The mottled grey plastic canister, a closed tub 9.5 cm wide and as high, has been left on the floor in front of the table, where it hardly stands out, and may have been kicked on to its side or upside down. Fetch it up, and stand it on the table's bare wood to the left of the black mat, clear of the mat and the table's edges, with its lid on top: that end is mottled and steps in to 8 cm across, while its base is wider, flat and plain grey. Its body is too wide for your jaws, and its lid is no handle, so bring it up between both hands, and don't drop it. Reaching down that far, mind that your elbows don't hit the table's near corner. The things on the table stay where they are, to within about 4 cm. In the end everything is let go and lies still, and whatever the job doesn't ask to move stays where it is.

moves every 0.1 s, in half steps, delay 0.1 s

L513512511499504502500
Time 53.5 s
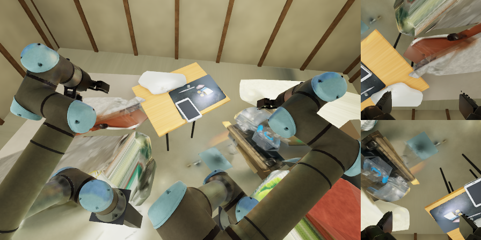C556 R597657365502589546400497509087 L417653383507588547401501513088

L552544540495514507500
L609596575490530516500
L670652595487546525500
L716702586485560531500
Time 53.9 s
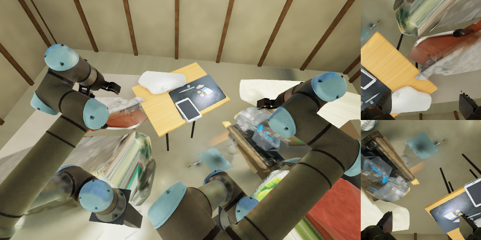C556 R597657365502589546400497509087 L430663392507590543403496524088

L650642550490542522500
L660664521491546524500
L681700493492554529500
L662680488491548526500
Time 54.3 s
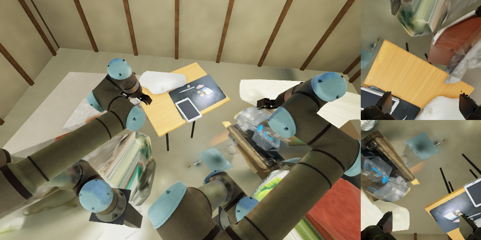C556 R597657365502589546400497509087 L461694401505594535417484553088

L640678459493548525500
L633690431494554528500
L617672436495548526500
L583646430498542525500
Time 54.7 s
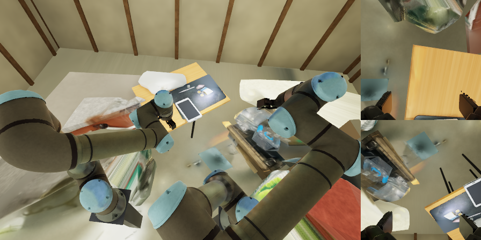C556 R597657365502589546400497509087 L489730392498595530444475579088

L563636425499540521500
L568660405498548525500
L534596440499530515500
L514542473501514509500
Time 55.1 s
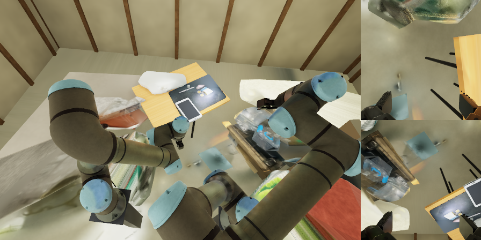C556 R597657365502589546400497509087 L501755379493595530469470590088

L502510494
hold
hold
hold
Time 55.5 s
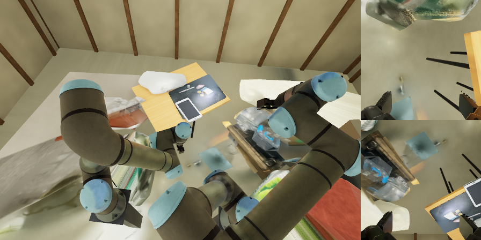C556 R597657365502589546400497509087 L502758377492595530473469591088

L506502502
L518512504500504500500
L538526512500510500500
L558542517499516502500
L573560522499522502500
L583578523501526503500
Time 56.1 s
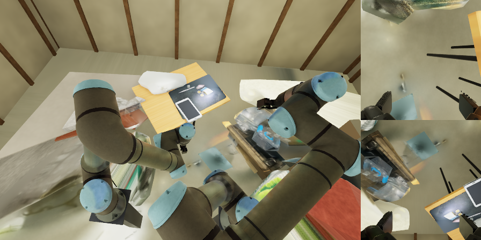C556 R597657365502589546400497509087 L509764379493595531480468593088

L590600526501530503500
L595618526501532504500
L595638526500536506500
L588656521502538507500
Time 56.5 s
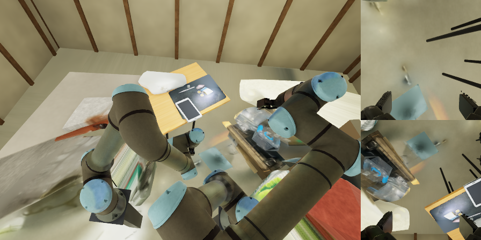C556 R597657365502589546400497509087 L525782384497595532498468595088

L579674516502540505500
L564688510504540506500
L549698505504540506500
L530702500504540508500
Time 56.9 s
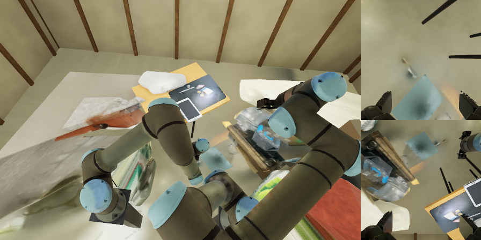C556 R597657365502589546400497509087 L539814387502594534523467591088

L510704495504540508500
L494700487504540508500
L479694482504538506500
L465680479504534506500
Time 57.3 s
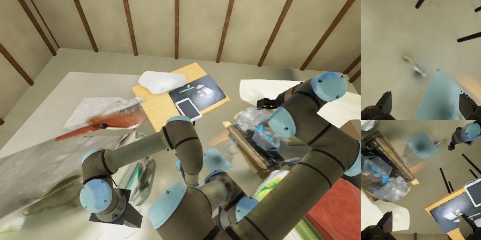C556 R597657365502589546400497509087 L541851386506593535546466582088

L455664477504530506500
L449644477504528506500
L448620479505524504500
L452596481503520503500
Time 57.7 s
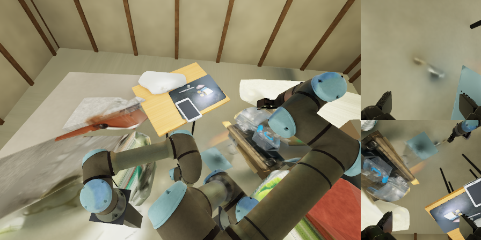C556 R597657365502589546400497509087 L533880382510593536562466571088

L463568485503514503500
L478542490501510503500
L491518495
L498504499
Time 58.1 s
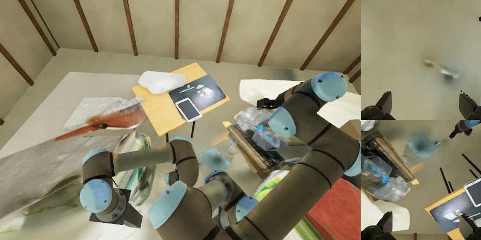C556 R597657365502589546400497509087 L526892379511592537569466564088

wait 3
L504504489502504501500
L516514457504514508500
L527526412507530515500
L538538371511546523500
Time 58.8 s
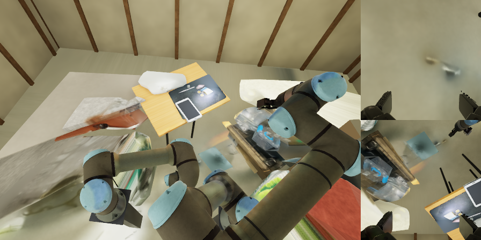C556 R597657365502589546400497509087 L528893375511592537573467560088

L536544341516558527500
L529548324521566531500
L518546315525572532500
L507544320527574531500
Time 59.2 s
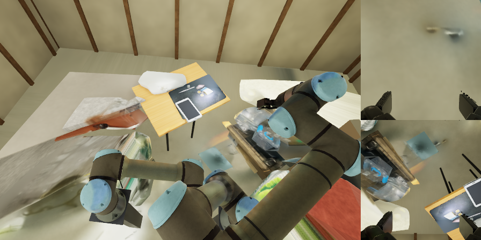C556 R597657365502589546400497509087 L534901346510590543594477526088

L499538332528574527500
L491530354528568523500
L486522378525558520500
L486516410521546514500
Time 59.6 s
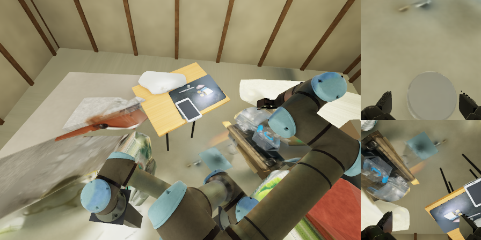C556 R597657365502589546400497509087 L533907317517584552598493479088

L491510443512528509500
L495504477505514504500
L500500494
hold
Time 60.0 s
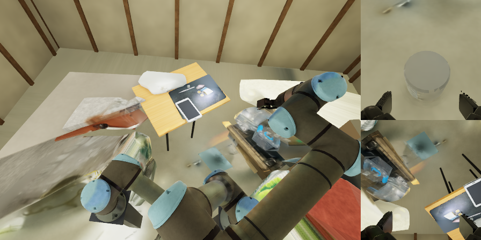C556 R597657365502589546400497509087 L532909308522581555593500463088

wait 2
R503506503497500501500
R508526513494502506500
R515558529488504510500
R518590545479506516500
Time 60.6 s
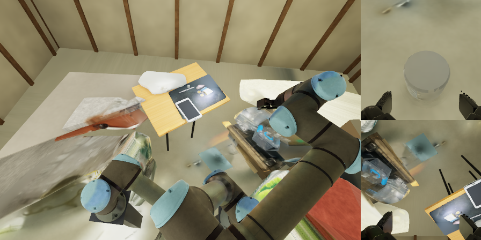C556 R598661367499590543401494510087 L532909308522581555593500463088

R514626556470506519500
R506656561463508519500
R492684563458508517500
R475706557454508515500
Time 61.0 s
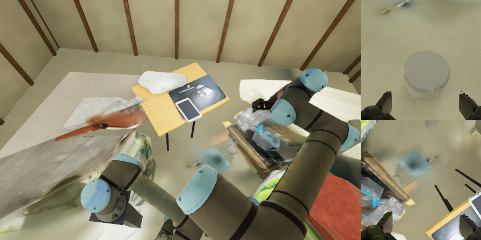C556 R600683376491596527402487516087 L532909307522581555593500463088

R458724546451508512500
R442734530449508505500
R428736510449506499500
R421730491450504492500
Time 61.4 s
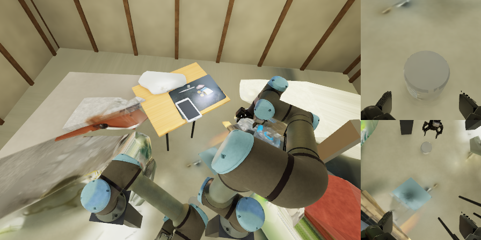C556 R592724384486599497404487525087 L532909307522581555593500463088

R419716471453502489500
R422696457458500487500
R430668447465498485500
R443638446471498485500
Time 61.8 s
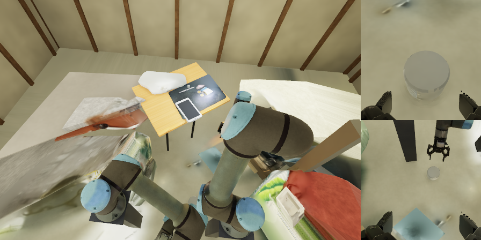C556 R578762379493595469404502528087 L532909307522581555593500463088

R457602453479498488500
R475562468488500493500
R488526485
R498508495
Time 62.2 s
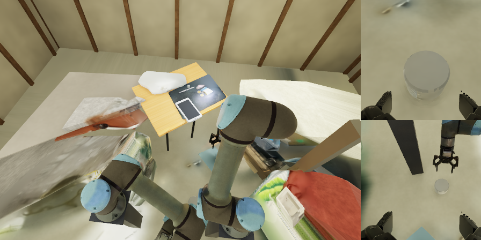C556 R571779372499591458404511526087 L532909307522581555593500463088

hold
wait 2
R500506500
R502522507497502501500
R505546515497506503500
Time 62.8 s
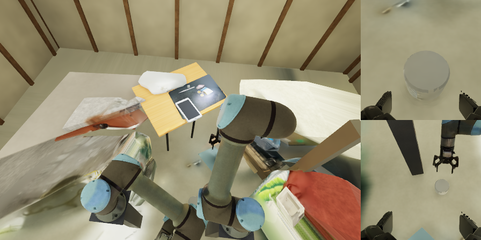C556 R571780372499590457404511526087 L532909307522581555593500463088

R510572525494510506500
R513596528493512508500
R513620528490514509500
R513644522490518511500
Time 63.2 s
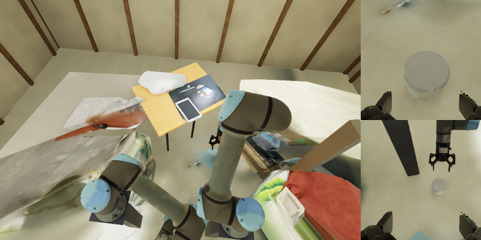C556 R572793376493588454405509531087 L532909307522581555593500463088

R512666513487520512500
R510686502487522512500
R503700486487522512500
R496708471486524514500
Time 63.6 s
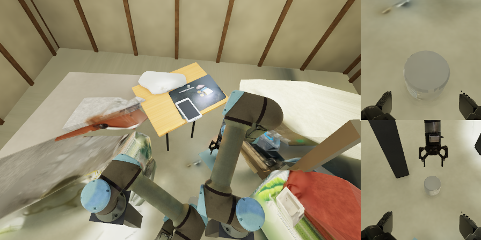C556 R574824378481584449410505542087 L532909307522581555593500463088

R487712453486524514500
R479714435486524514500
R468710418486522514500
R458698409486522514500
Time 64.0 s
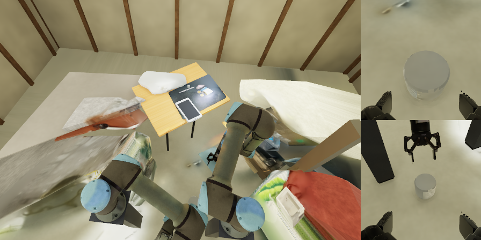C556 R571863368466577446417501555087 L532909307522581555593500463088

R451682400487522512500
R446662396488522510500
R443640399490518509500
R444616408490516509500
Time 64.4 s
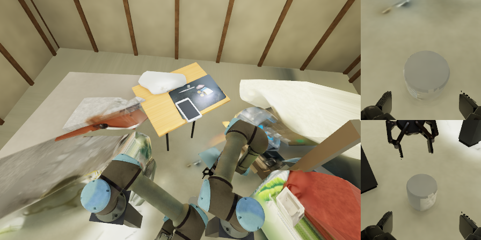C556 R562895350453569445425500566087 L532909307522581555593500463088

R450592420493512508500
R460566439494510504500
R475540463497506503500
R490518486
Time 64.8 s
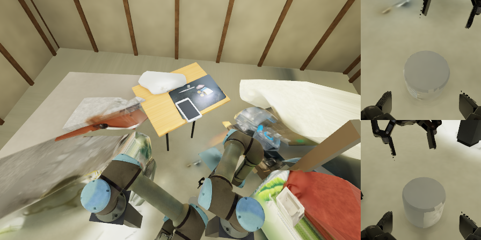C556 R554911336446564446430500571087 L532909307522581555593500463088

R499506497
hold
hold
hold
R500508500499500504467 L497512503503508499467
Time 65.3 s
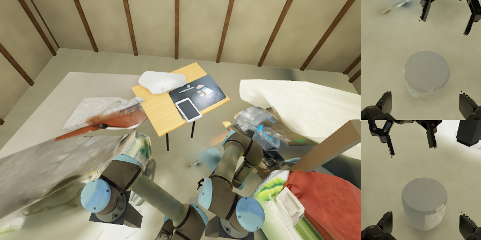C556 R553912335445564446430500572087 L532909307522581555593500463088

R498518499496500505467 L495522507503516497467
R498524499493500508469 L492530510506522496468
R496524499490500509486 L490528511506524496482
R496522499490500511500 L490528509508526496500
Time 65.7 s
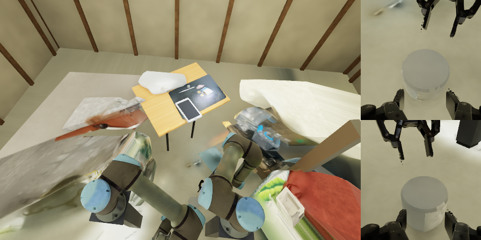C556 R553915335443560444430500572054 L531912308528579554589500454057

R496522499490500511500 L490528511506526496500
R497522497490500509500 L490528511506526496500
R495524496490500509500 L490528511506526496500
R495524496490500509500 L491528512508526496500
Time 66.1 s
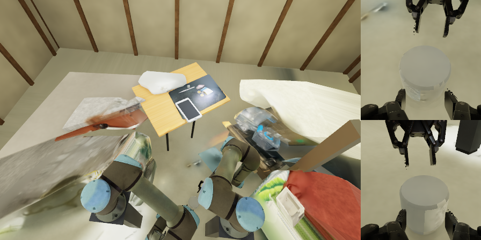C556 R552920334439552440430500572055 L529918310541576551579499438055

R495524496492500510500 L491530512506524496500
R495524496494500506500 L494530511505518498500
R494526494496500505500 L497530508503512499500
R492526493 L502530507
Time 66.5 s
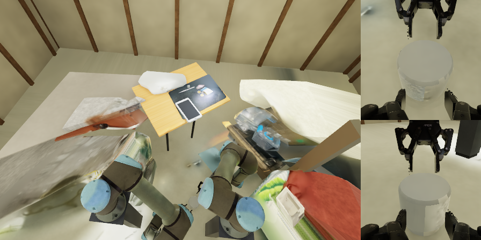C556 R551924334437546438430500571055 L529922312548574548571500429055

R490526492 L501530509
R487522489 L503530510
R486522486 L505526510
R486512486 L508516513
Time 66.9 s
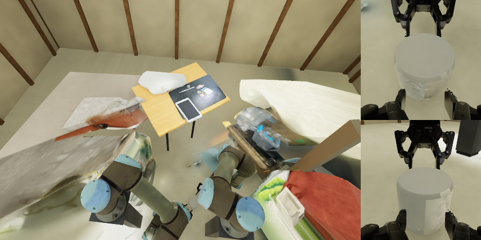C556 R549928332436545438430500571055 L530927313549573547570500428055

R487506489 L510508514
R489500490 L508502513
R491500490 L507502511
R491498490 L504500508
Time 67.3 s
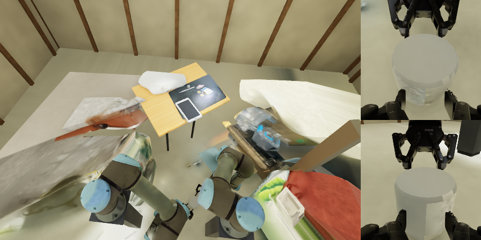C556 R547929330436546438430500571055 L532929315549573547570500428055

R491498490497500501500 L504500506
R491496490 L502498505
R491496488 L504498506
R491488488 L503490503
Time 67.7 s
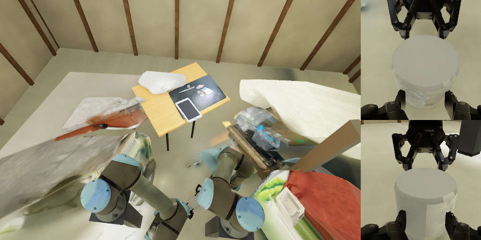C556 R547930329436546438430500572055 L532929315548574547570500428055

R491480488 L503480503
R493464489496500501500 L505464504499498496500
R495456492494500500500 L507456505500498494500
R498442495490498498500 L510442508497498490500
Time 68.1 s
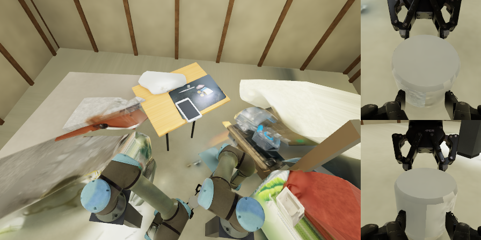C556 R547926329436546438430500572056 L532925315549574547570500428055

R501434498488498498500 L512432513497498490500
R505418504483496494500 L519418518493496485500
R510410508479496493500 L522412521492494480500
R512406513474496491500 L525408526490492475500
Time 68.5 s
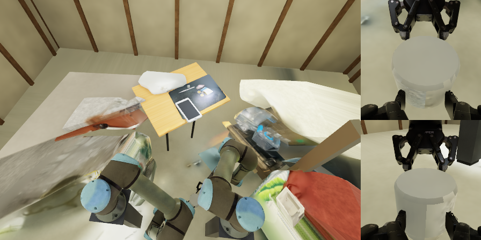C556 R548914332439543434429507571056 L534913317553572545570493429055

R514408516472496488500 L526408528489492473500
R507440509482498491500 L517440523492494480500
R499472497491498497500 L509472512497498490500
R493496489 L503498503
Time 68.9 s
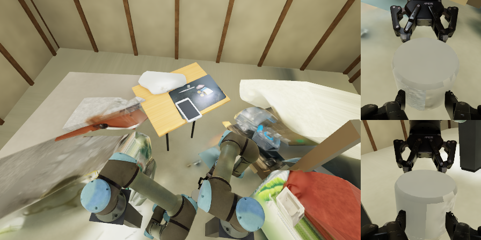C556 R551900335443539428429521568056 L537900321561567543571479433055

R493498489 L501498503
R493498489 L501498503
R493498489 L501498503
R493498489 L501498504
R493496489 L501498504
R499478497492500499500 L507478511498498493500
R503458503485498495500 L513458517495496485500
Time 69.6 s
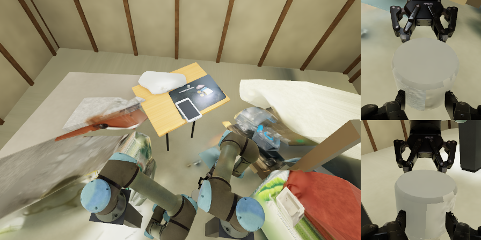C556 R551900335443539428429521567056 L538900321561566543571479433055

R513424517475498487500 L523426530490492475500
R520406526468498482500 L530410536486490467500
R525396532465498479500 L533400544486488463500
R524400534467498480500 L532402546486488461500
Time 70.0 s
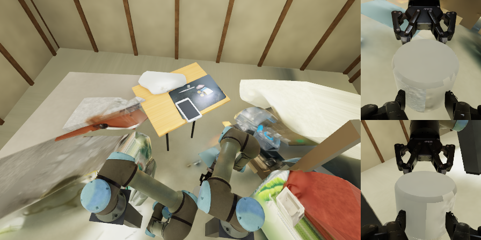C556 R555888340446533422431537563056 L541887326569559541569463437055

R525402537468500478500 L534404548488488462500
R524400539470502477500 L532404548488488462500
R524398540471504475500 L531404549488490462500
R523396542473504475500 L530402551486490461500
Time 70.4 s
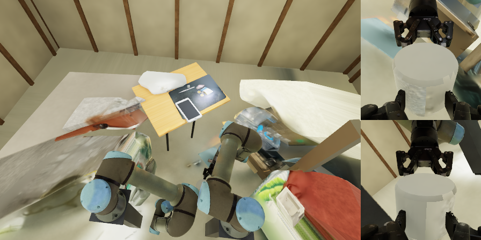C556 R560870348450525417439557554056 L547870333579545542562443446055

R525394543473506473500 L532402554486492461500
R524394545473508473500 L531400556489492460500
R522390546476510472500 L528398557489492460500
R522388546477512470500 L526396558489494460500
